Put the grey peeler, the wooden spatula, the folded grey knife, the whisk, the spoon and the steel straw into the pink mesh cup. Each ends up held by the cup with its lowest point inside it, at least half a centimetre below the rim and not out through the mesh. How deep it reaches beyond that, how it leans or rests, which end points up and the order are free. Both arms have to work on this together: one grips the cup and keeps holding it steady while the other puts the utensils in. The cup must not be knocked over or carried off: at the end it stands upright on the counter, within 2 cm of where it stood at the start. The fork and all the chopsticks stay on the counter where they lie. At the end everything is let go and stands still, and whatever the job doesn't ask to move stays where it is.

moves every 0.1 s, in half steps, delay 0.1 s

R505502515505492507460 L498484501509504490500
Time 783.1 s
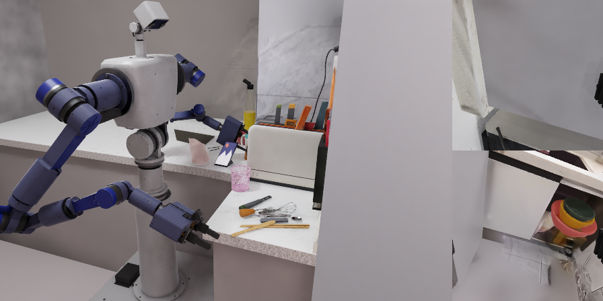C520 R495635443588536468478471407082e349638470 L531639660587538469536408488082e382612662

R512502534509482514460 L495472504521508482500
R522504556516466526471 L490446508537512468500e457456598
R529508577522452537488 L486424509552518454500e453442647
R535504585523450541495 L480420505558520449500
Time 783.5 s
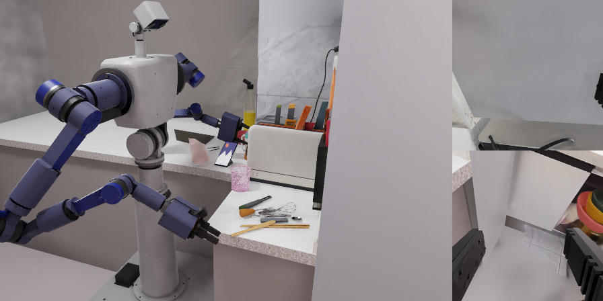C520 R498637451585551488498480402045e357635454 L531628661592525470515407466082e378607675

R535502587522450543500 L480420499558520449500
R534500596517454541500 L466436472559526451500
R539494598511462536500 L454452448560530455500
R538494607502468535500 L444474427556530461500
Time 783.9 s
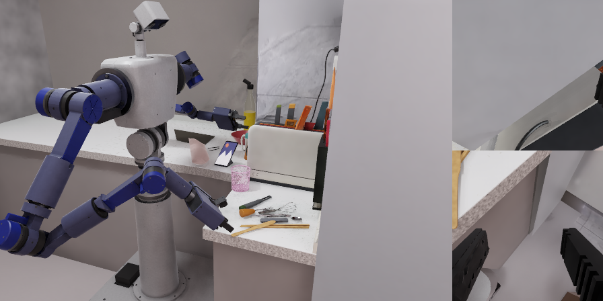C520 R507639474559576526538503407042e393628434 L524610655591503458469438428082e376593711

R540492611495474534500 L440492411552530467500
R542488610487480530500 L437506401546528475500
R537490614485484529500 L435518396543526478500e494498489
R539488614482488526500 L437528395540524481500
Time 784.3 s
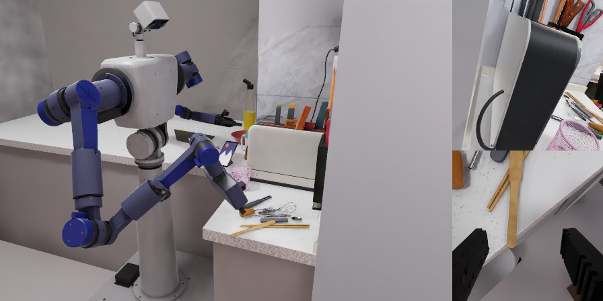C520 R516638498534590529550508414042e428624445 L511610634581502441443476422082e379589721

R543484614478488521500 L439532394539522484500
R540492617478488521500 L443544395535520485500
R538494618478490521500 L447556394531520487500
R541494615479490518500 L468584410523510492500
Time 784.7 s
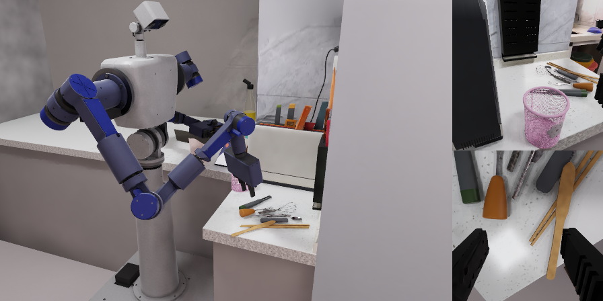C520 R524637523516598515556504417042e455614467 L498619611571510431430503429082e377594711

R542496617481490517500 L488606426514502497500
R546502615484490514500 L514616455501492504500
R547506615485488512500 L531622480491484510500
R547512607487488507500 L526594491492488507500
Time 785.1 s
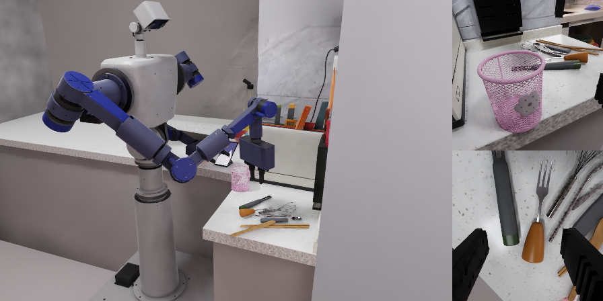C520 R534638548504600503561500421042e469599493 L500643600574513434433503425082e378603698

R548512604491486503500 L517564494495492504500
R535510575494490502500 L508534499
R522508545496496501500 L503510501
R513502519 L499504503
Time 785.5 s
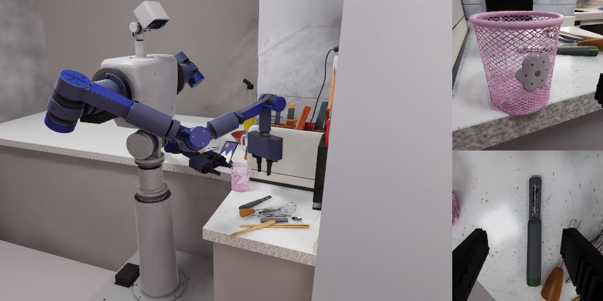C520 R541640565502600499567498426042e474587511 L502651599576513437436500423082e380608691

R504502499 L499504503
R502502495 L498506501
R502502493 L496506501
R502500493
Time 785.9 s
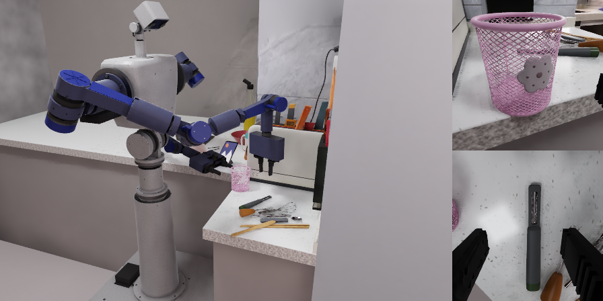C520 R542640567502600498567497426042e474584514 L503650599577512437436500423082e380609691

R502500493
R501500497
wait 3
R501522491500500500492 L511512494497502499500
R503542484498498501492 L523522487497502497500
R504566482 L532524482496500495500
R505580483 L537524478495500493500
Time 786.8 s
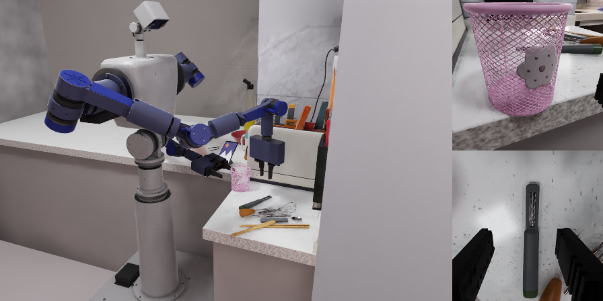C520 R543648565502600498568497427035e473587513 L506655597576510436436500423082e384614690

R501570491 L536516476
R499556498 L532508476
R498530501 L519502487
R498506501 L505500496
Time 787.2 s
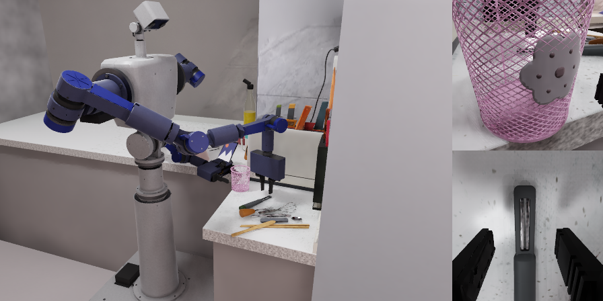C520 R543659563502600498568497427035e472591513 L512657593576508436436500423082e389620687

hold
hold
hold
R502516499502502499492 L507502495
R504534499502502499492 L513504489498498501500
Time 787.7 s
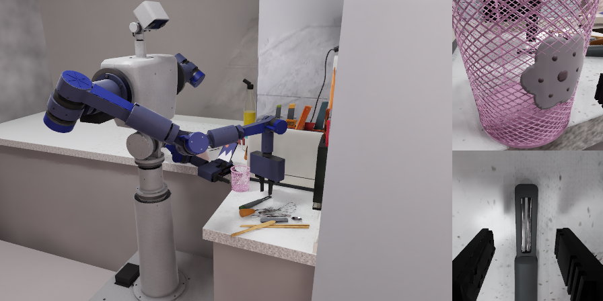C520 R543660563502600498568497427033e471591513 L512657592576508436436500423082e390621687

R502532499 L516504486
R500522500 L516502486
R500516500 L517502488
R500514500 L517500488
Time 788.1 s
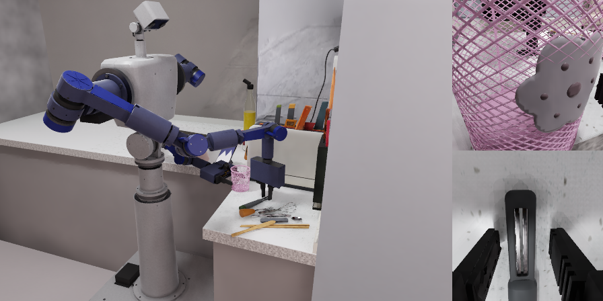C520 R544666562502600498567497426028e471593513 L516658589577507436436499423082e392623683

R500508500 L510500492
hold
hold
hold
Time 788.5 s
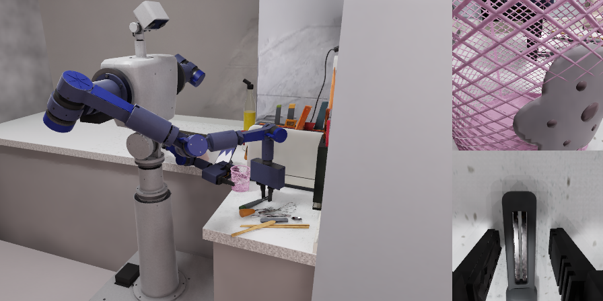C520 R544667562502600498567497426028e470593514 L517658588577507436436499423082e393624682

R501498502500500500483 L500500500500500500492
R500496500500500500483 L500500500500500500492
R502496499500502500491 L500500500500500500494
R500498500500500500495 L500500500500500500494
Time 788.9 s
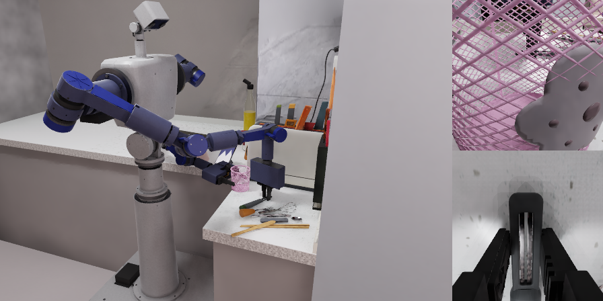C520 R544667563502600498567497426016e470593514 L517658588577507436436499423081e393624682

R500500500500500500495 L500500500500500500494
R500500500500500500495 L500500500500500500504
R499500503500500500505
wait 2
R500482500
R500464500
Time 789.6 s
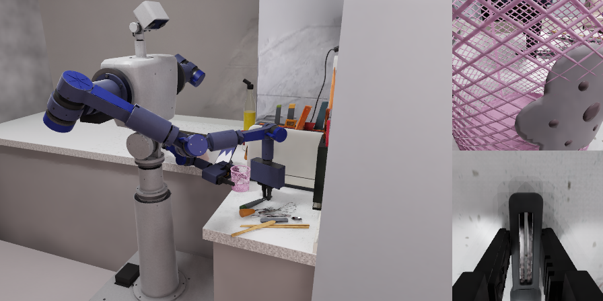C520 R544666563502600498567497426016e470593513 L517658588577507436436499423081e393624682

R495440510509500490500
R490420520519502483500
R484410533532502471500
R481406541541502466500
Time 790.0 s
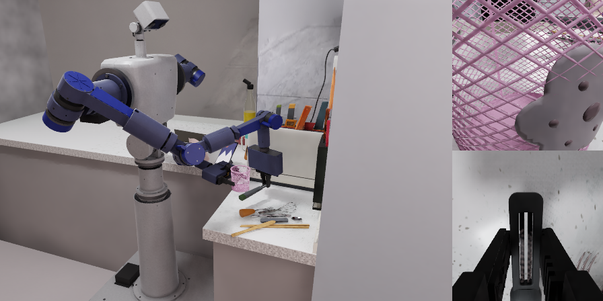C520 R543651567513599509567498425016e468600507 L517658588577507436436499423081e393624682

R477404542542500464500
R477408542543502461500
R476404547545502460500
R474406547545502460500
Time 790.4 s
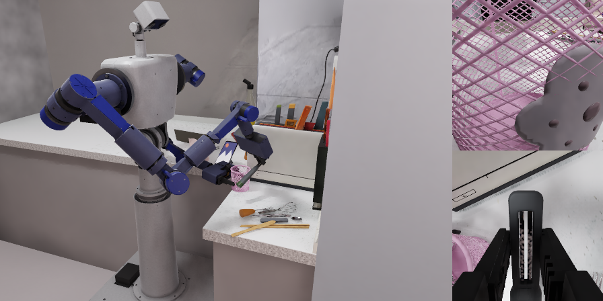C520 R539629576539583539566504425016e457617497 L517658588577507436436499423081e393624682

R474412547547502460500
R473410548549502459500
R473426550551502458500
R470444553552502456500
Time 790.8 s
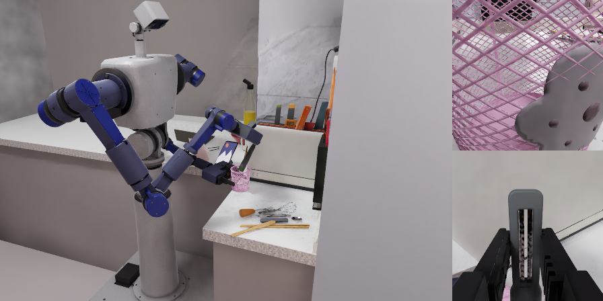C520 R533607588564541565567511427016e438633495 L517658588577507436436499423081e393624682

R476478540540502469500
R482498526528502477500
R490504514515502488500
R497506503
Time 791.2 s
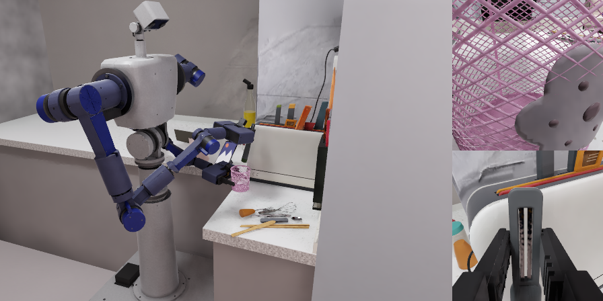C520 R529605594570514570569514429016e423641494 L517658588577507436436499423081e393624682

Re504498494
hold
hold
hold
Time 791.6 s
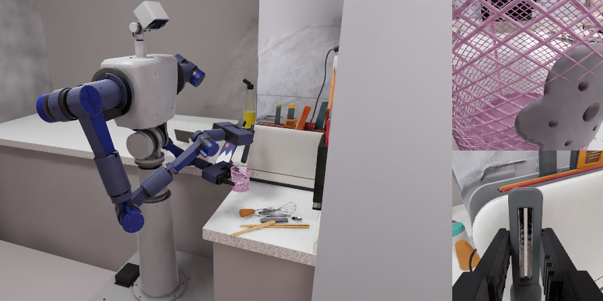C520 R529604594570513570569514429016e421641493 L517658588577507436436499423081e393624682

hold
R498522501
R496544499
R493562498
R492572501
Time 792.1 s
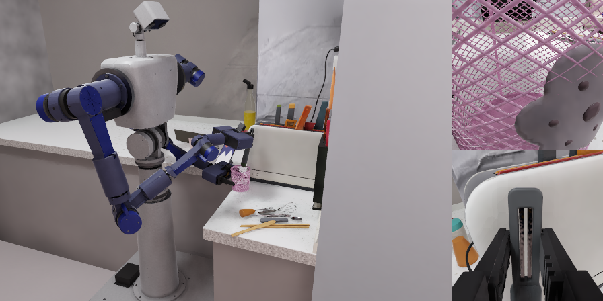C520 R529611594570513570569514429016e419642491 L517658588577507436436499423081e393624682

R494564500
R496552499
R496542499501498502500
R496534499
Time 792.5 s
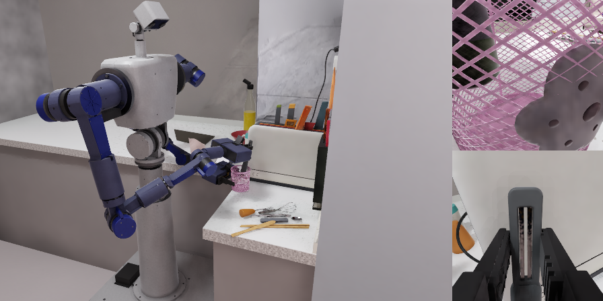C520 R527623594570513570569515429016e416643487 L517658588577507436436499423081e393624682

R497528499
R497528499
R498516501
hold
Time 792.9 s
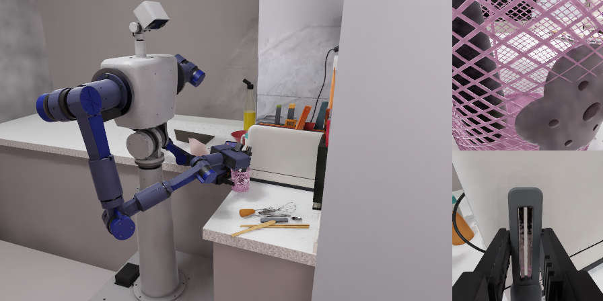C520 R527629594569513571569516429016e415643484 L517658588577507436436499423081e393624682

hold
hold
R500500500500500500523
R500500500500500500523
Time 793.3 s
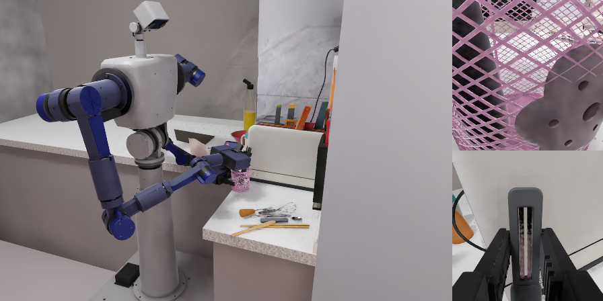C520 R527629594569514571569516429021e415643484 L517658588577507436436499423081e393624682

R500500500500500500513
hold
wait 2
R489492487
R476484475
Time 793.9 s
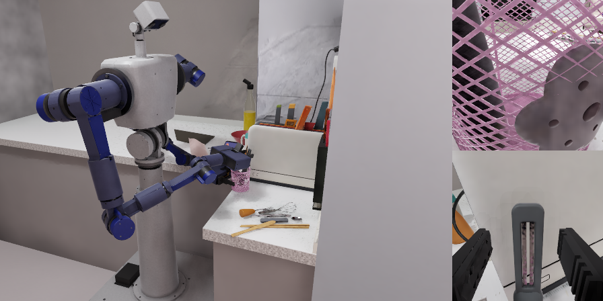C520 R526628594569513571569515430038e414643483 L517658588577507436436499423081e393624682

R473492442489502510500
R473500414480504522500
R486510397474506533500
R498528386467508539500
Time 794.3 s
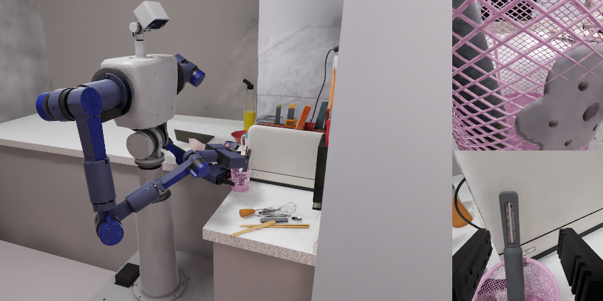C520 R521628580568529568566516427038e412643479 L517658588577507436436499423081e393624682

R503530384464508543500
R508528387464508543500
R510528384462506543500
R508526385462506543500
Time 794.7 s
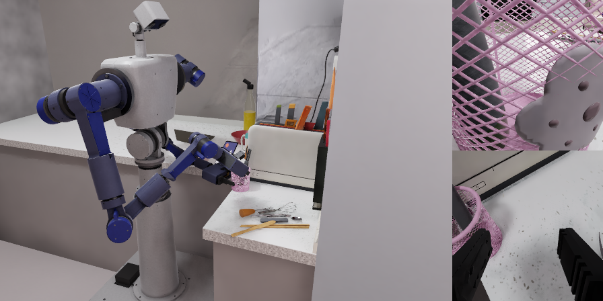C520 R521635555555566551557516419038e425638472 L517658588577507436436499423081e393624682

R506526385464508543500e583450487
R508522385464508543500e578446491
R506522385465508544500
R508520385465508544500
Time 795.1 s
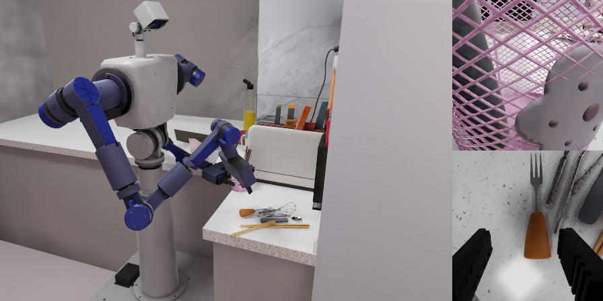C520 R522643526527594523546509411038e445624467 L517658588577507436436499423081e393624682

R507528389464508543500
R505534396465506540500
R503542437481504524500
R501546480494502508500
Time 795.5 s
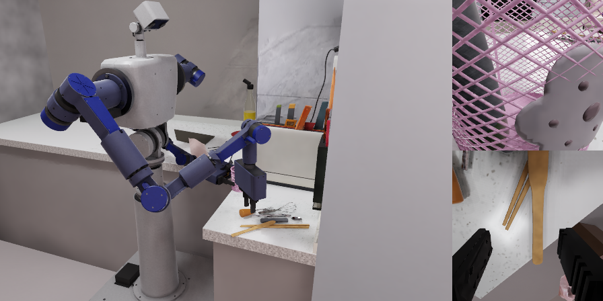C520 R523649507502600502540501409038e455614465 L517658588577507436436499423081e393624682

R500528494
R499506498
hold
hold
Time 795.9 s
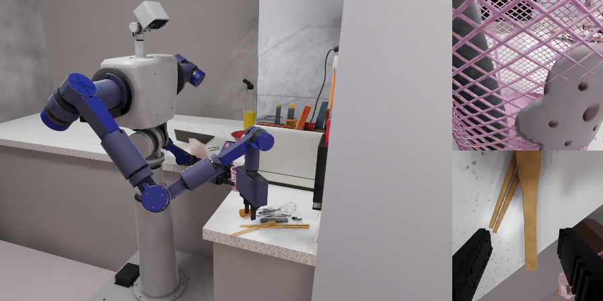C520 R523653506499600501540501409038e455615465 L517658588577507436436499423081e393624682

R499518496500498500484
R497534492499496498484
R497550492499496498492
R497560492
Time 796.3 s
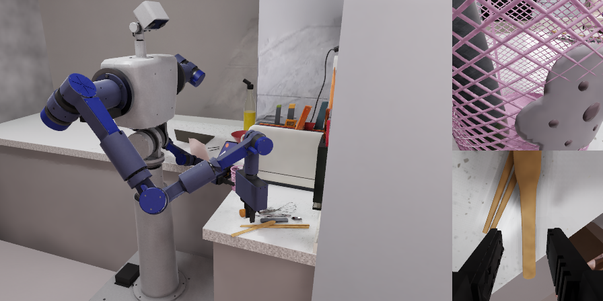C520 R523658505500600501542501409025e453616464 L517658588577507436436499423081e393624682

R497544497
R497524499
R500516500
R500514500
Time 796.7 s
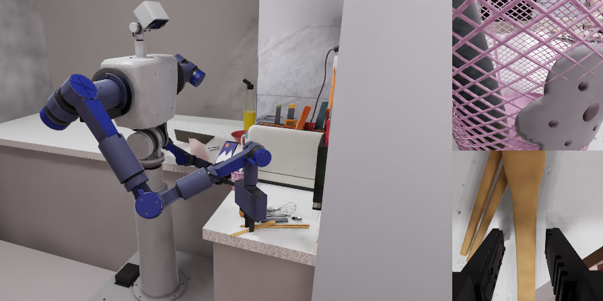C520 R523666505500600501543500410024e450619464 L517658588577507436436499423081e393624682

R498508501
hold
hold
hold
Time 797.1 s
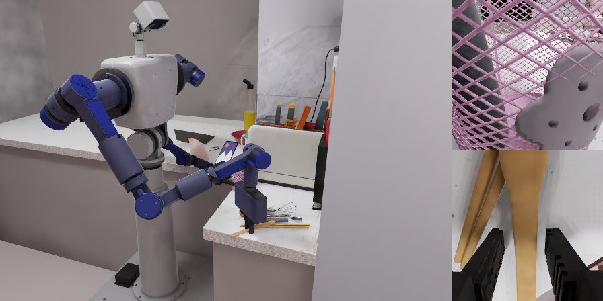C520 R523667505500600501543500410023e449619464 L517658588577507436436499423081e393624682

R500500500500500500486
R500500500500500500486
R500500500500500500494
hold
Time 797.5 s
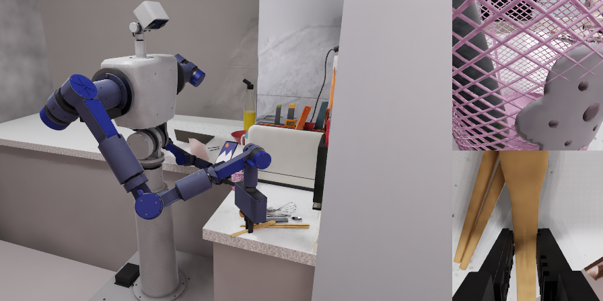C520 R523667505500600501543500410012e449619464 L517658588577507436436499423081e393624682

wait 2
R500480500
R500462500
R501446532509494490500
R501436563519488483500
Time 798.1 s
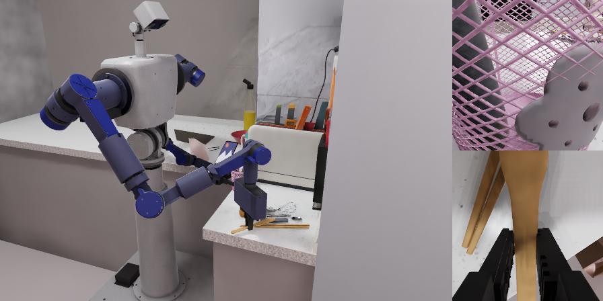C520 R523662506502600501544500410012e450619464 L517658588577507436436499423081e393624682

R501438591525484474500
R499444609529482468500
R496446614531482468500
R496450614531482468500
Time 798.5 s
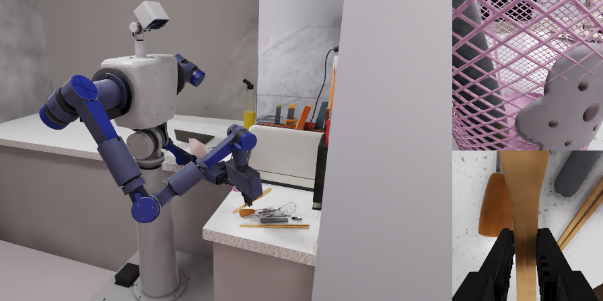C520 R523649525520596521555507417012e446623466 L517658588577507436436499423081e393624682

R497452616531480468500
R497452616529480468500e464538543
R495454617532480470500e462538548
R496454618533480469500
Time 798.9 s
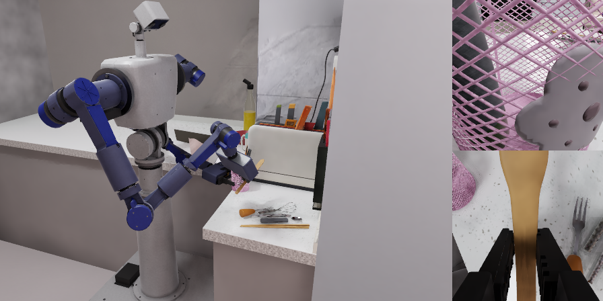C520 R523637554539577550571510430012e438631474 L517658588577507436436499423081e393624682

R496456618531482468500
R494456619531480468500
R495462617531480468500
R496470614532482470500
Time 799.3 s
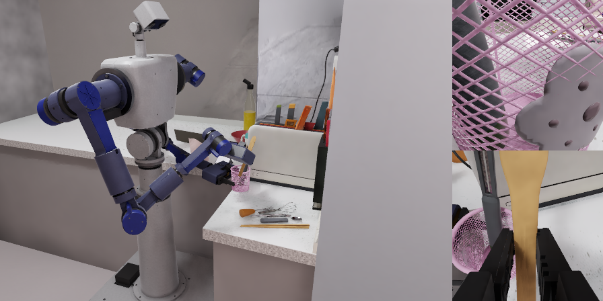C520 R522628576546555569581505442012e431637481 L517658588577507436436499423081e393624682

R497480586524486479500
R497488556516492486500
R497496529508496493500e485508518
R498498507
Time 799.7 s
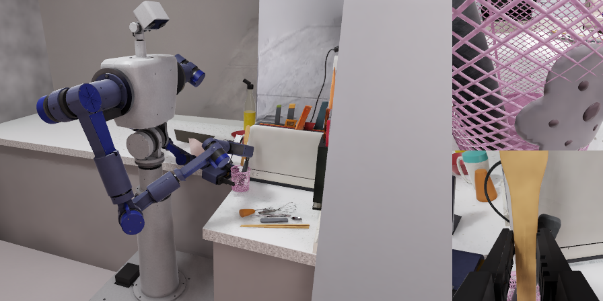C520 R522624593546537581587501450012e426640487 L517658588577507436436499423081e393624682

hold
hold
hold
R499518498
R497536497
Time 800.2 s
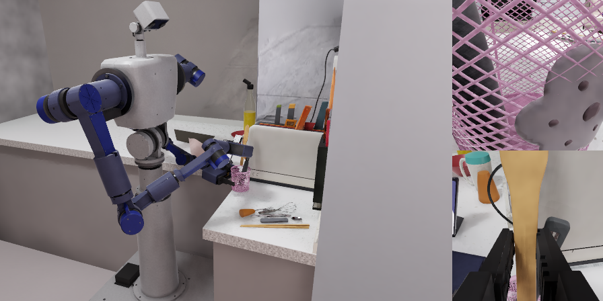C520 R521625594546535581587501451012e424640488 L517658588577507436436499423081e393624682

R495548493
R495556491
R495546493
R497532497
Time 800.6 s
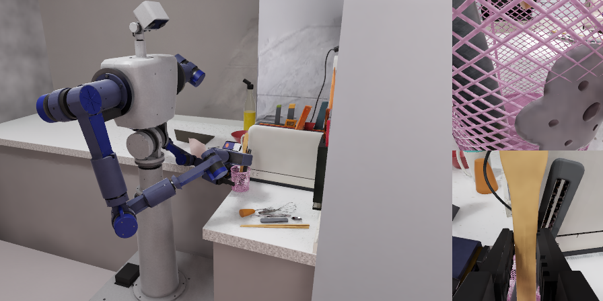C520 R521634592546535581587501450012e420642487 L517658588577507436436499423081e393624682

R497526497
R497526497
R499524496
R499522496
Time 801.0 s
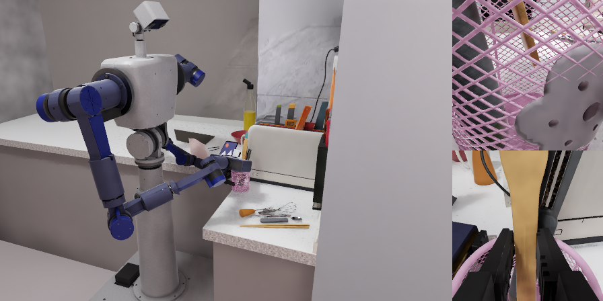C520 R520641591546535581587501450012e417643486 L517658588577507436436499423081e393624682

R499514498
R500504500
hold
hold
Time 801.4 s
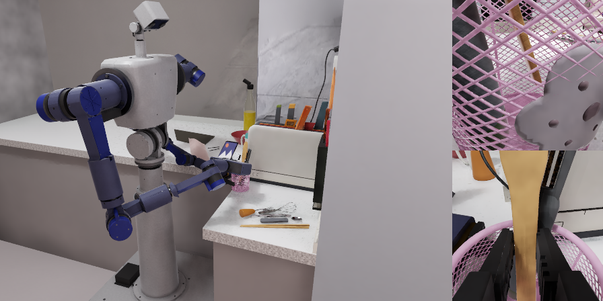C520 R520643591546536581587501450012e417643485 L517658588577507436436499423081e393624682

R500500500502500499512
R500500500502500499512
R500500500500500500506
hold
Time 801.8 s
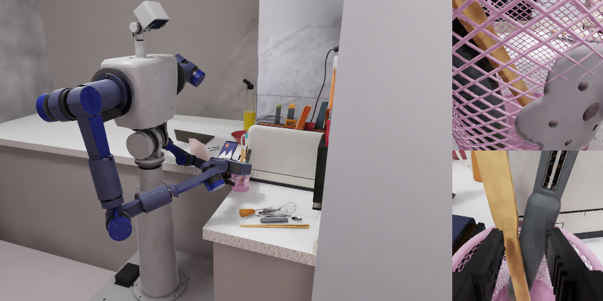C520 R520642591546535582587501450024e416643485 L517658588577507436436499423081e393624682

hold
hold
hold
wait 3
R492490488500500500518
